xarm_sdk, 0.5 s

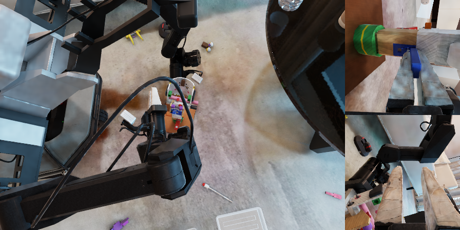R 235 3 315, -12 99 -1, 32 5 95, 20. L 318 57 105, 4 -96 -27, -7 -28 96, 9. Camera 298 -308 987, 0 33 -94, 100 0 0
right.set_servo_cartesian([235.2, 3.5, 315.5, 90.4, -19.0, -173.1])
right.set_gripper_position(166)
left.set_servo_cartesian([317.6, 57.2, 105.1, 105.9, -4.5, 1.1])
left.set_gripper_position(74)

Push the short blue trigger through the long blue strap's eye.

right.set_servo_cartesian([235.2, 3.5, 315.5, 90.4, -18.9, -173.1])
right.set_gripper_position(168)
left.set_servo_cartesian([317.5, 58.2, 107.1, 105.7, -4.3, 1.5])
left.set_gripper_position(201)
